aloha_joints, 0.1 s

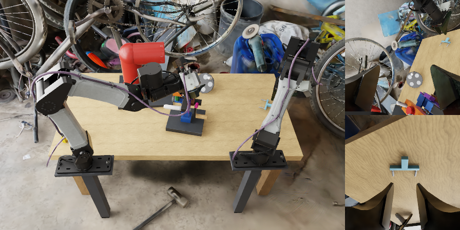R joints -29 116 80 -54 4 86, 334 -487 475, -4 -7 -100, -91 42 1, 38. L joints -73 82 47 40 -8 44, 182 -94 749, 43 -90 9, -63 -37 -68, 86. Camera -578 26 1402, 66 -3 -75, -4 -100 0
[-1.276, 1.434, 0.825, 0.696, -0.145, 0.770, 0.99, -0.500, 2.031, 1.401, -0.940, 0.078, 1.499, 0.44]

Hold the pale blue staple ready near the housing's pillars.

[-1.281, 1.421, 0.820, 0.746, -0.149, 0.769, 1.00, -0.500, 2.031, 1.401, -0.941, 0.078, 1.499, 0.43]
